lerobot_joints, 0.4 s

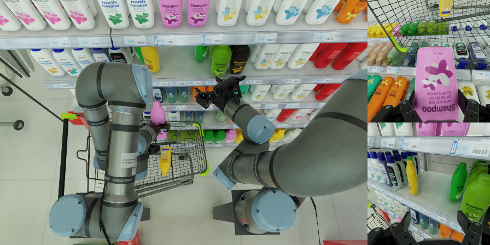R joints -46 -100 -156 50 77 6, 454 -131 182, 78 45 -43, 50 -87 0, 88. L joints -97 -157 -141 68 82 -186, 430 84 -155, 61 -20 -76, 12 98 -17, 76. Camera -4 -48 948, 37 1 -93, -2 -100 -1
{"right_j1.pos": -45.7, "right_j2.pos": -99.6, "right_j3.pos": -156.2, "right_j4.pos": 49.8, "right_j5.pos": 77.3, "right_j6.pos": 5.9, "right_grip.pos": 100, "left_j1.pos": -96.8, "left_j2.pos": -157.4, "left_j3.pos": -140.7, "left_j4.pos": 67.9, "left_j5.pos": 82.4, "left_j6.pos": -186.4, "left_grip.pos": 86}

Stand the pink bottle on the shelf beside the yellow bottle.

{"right_j1.pos": -45.7, "right_j2.pos": -99.6, "right_j3.pos": -156.2, "right_j4.pos": 49.8, "right_j5.pos": 77.3, "right_j6.pos": 5.9, "right_grip.pos": 100, "left_j1.pos": -107.0, "left_j2.pos": -146.8, "left_j3.pos": -133.2, "left_j4.pos": 77.6, "left_j5.pos": 95.5, "left_j6.pos": -183.3, "left_grip.pos": 42}
